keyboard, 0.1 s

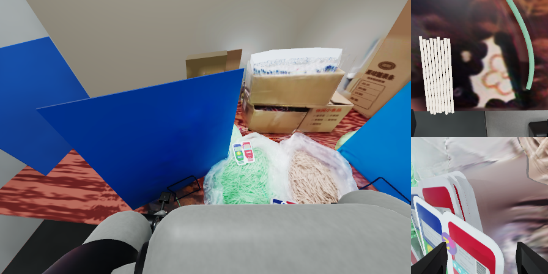R 461 716 180, -43 62 66, 73 67 -15, 46. L -176 707 167, 3 96 29, 100 0 -9, 89. Base. Camera 792, 0 72 70, 100 0 0

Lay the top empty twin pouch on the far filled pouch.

R> a2 r2 w2 x6
